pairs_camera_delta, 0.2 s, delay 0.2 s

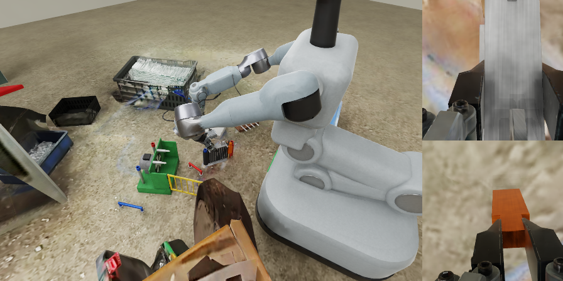R -73 -63 1441, 1 71 71, 89 -33 32, 14. L 27 51 1331, 53 42 73, 37 66 -65, 29. Camera 1090, 0 -70 -71

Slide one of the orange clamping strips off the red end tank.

R: position x=-2 y=+7 z=+11 rotation rx=+0.2 ry=+0.0 rz=-0.1 grip=-14 | L: position x=+0 y=+0 z=+0 rotation rx=+0.0 ry=+0.0 rz=+0.1 grip=-29
